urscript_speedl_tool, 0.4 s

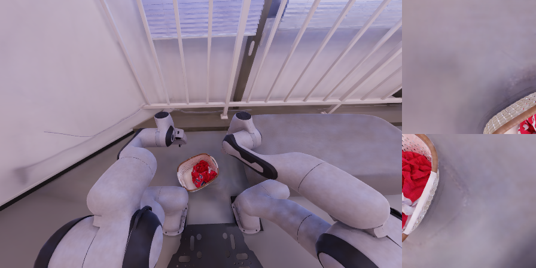R 184 633 414, -3 100 7, 63 -4 77, 33. L -201 655 432, 0 100 1, 100 0 0, 78. Camera 978, -1 78 63, 100 1 0

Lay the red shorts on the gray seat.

speedl(in_tool([0.059, -0.067, 0.021, 0.01, 0.01, -0.70]), a=5) # right
rq_move(147) # right
speedl(in_tool([0.000, 0.000, 0.000, 0.00, 0.00, 0.00]), a=5) # left
rq_move(0) # left
